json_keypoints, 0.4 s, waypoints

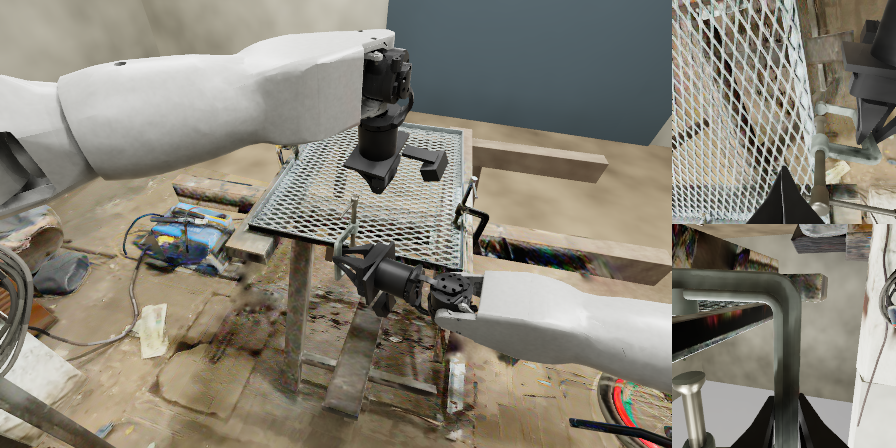R 562 59 854, 55 82 -18, -83 56 0, 14. L 614 -4 977, 17 -8 -98, -87 46 -19, 0. Base. Camera 155 61 1333, 72 1 -69, 1 -100 0
{"right": {"points": [495.8, -39.0, 875.5, 575.8, 49.4, 853.8, 547.3, 68.5, 853.7]}, "left": {"points": [593.9, 6.1, 1095.0, 605.3, 0.9, 975.2, 622.7, -8.2, 978.9]}, "base": [0.0, 0.0, 0.000]}

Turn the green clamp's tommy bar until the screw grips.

{"right": {"points": [505.6, -41.8, 875.6, 579.7, 50.6, 853.9, 563.1, 61.8, 853.8]}, "left": {"points": [595.2, 4.0, 1089.0, 606.4, -1.7, 969.2, 623.8, -10.8, 973.0]}}
